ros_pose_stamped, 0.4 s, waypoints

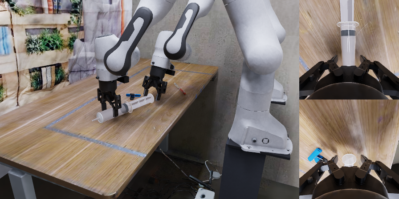R 476 87 33, 12 32 -94, -93 38 0, 78. L 571 325 36, 0 1 -100, -92 38 0, 78. Camera -5 1186 522, 38 -84 -39, -91 -41 0
right_pose: {position: {x: 0.4762, y: 0.0874, z: 0.0331}, orientation: {x: -0.550, y: 0.817, z: 0.098, w: 0.142}}
right_gripper: {position: 0.0778}
left_pose: {position: {x: 0.5706, y: 0.3253, z: 0.0361}, orientation: {x: -0.557, y: 0.831, z: 0.003, w: 0.001}}
left_gripper: {position: 0.0778}

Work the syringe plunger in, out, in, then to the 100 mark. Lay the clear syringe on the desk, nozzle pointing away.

right_pose: {position: {x: 0.4773, y: 0.0894, z: 0.0311}, orientation: {x: -0.549, y: 0.817, z: 0.098, w: 0.144}}
right_gripper: {position: 0.0335}
left_pose: {position: {x: 0.5714, y: 0.3252, z: 0.0330}, orientation: {x: -0.557, y: 0.831, z: 0.002, w: 0.002}}
left_gripper: {position: 0.0332}
